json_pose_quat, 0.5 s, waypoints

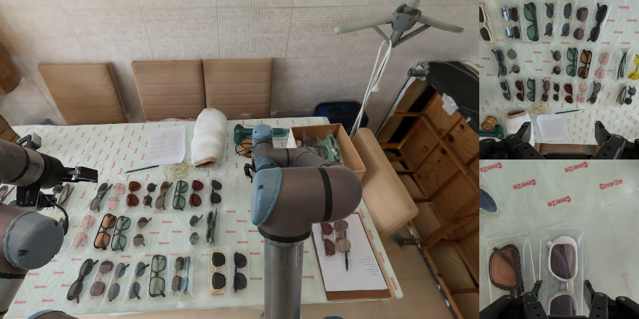R 633 -168 38, 0 0 -100, 35 94 0, 59. L 365 361 439, 48 -2 -87, -1 100 -3, 88. Camera -70 -62 989, 66 -2 -75, -4 -100 -1
{"right": {"position": [0.633, -0.168, 0.038], "rotation": [0.002, -0.176, -0.984, 0.001], "gripper": 0.059}, "left": {"position": [0.365, 0.361, 0.439], "rotation": [0.250, -0.006, 0.968, -0.012], "gripper": 0.088}}

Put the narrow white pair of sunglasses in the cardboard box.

{"right": {"position": [0.633, -0.168, 0.022], "rotation": [0.002, -0.172, -0.985, 0.001], "gripper": 0.017}}
